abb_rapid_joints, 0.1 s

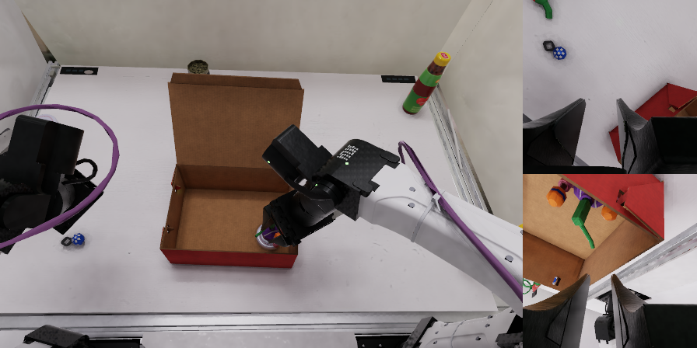R joints 45 89 75 -63 -3 106, 207 -41 141, 12 18 -98, -86 -47 -20, 24. L joints -14 62 60 -59 -27 -60, 247 296 180, 52 35 -78, 74 -64 20, 36. Camera -1 5 702, 51 -4 -86, -2 -100 4
T_ROB_R: MoveAbsJ [44.9,89.2,75.0,-62.9,-2.5,106.1], vmax, fine, tool0;
T_ROB_R: g_MoveTo 23.7;
T_ROB_L: MoveAbsJ [-14.5,62.0,59.7,-59.4,-27.4,-60.0], vmax, fine, tool0;
T_ROB_L: g_MoveTo 36.5;

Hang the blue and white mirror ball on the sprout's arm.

T_ROB_R: MoveAbsJ [44.1,87.7,73.3,-61.0,-3.8,105.5], vmax, fine, tool0;
T_ROB_R: g_MoveTo 24.2;
T_ROB_L: MoveAbsJ [-15.7,64.3,57.0,-63.5,-34.8,-79.0], vmax, fine, tool0;
T_ROB_L: g_MoveTo 36.8;
